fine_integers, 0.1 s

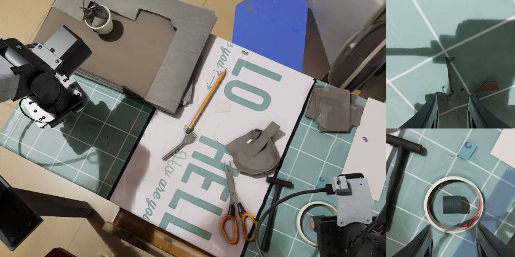R 407 -194 96, 17 20 -96, 76 -65 0, 39. L 226 326 21, -1 0 -100, 98 -18 -1, 28. Camera 239 -16 826, 17 16 -97, 69 -73 0
40743,-19420,9573,-27350,-12602,-3675,3871,22583,32636,2125,-24067,-20037,116,2762

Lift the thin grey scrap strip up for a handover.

40743,-19421,9582,-27351,-12603,-3693,3860,22385,32600,2224,-24012,-20048,164,2704
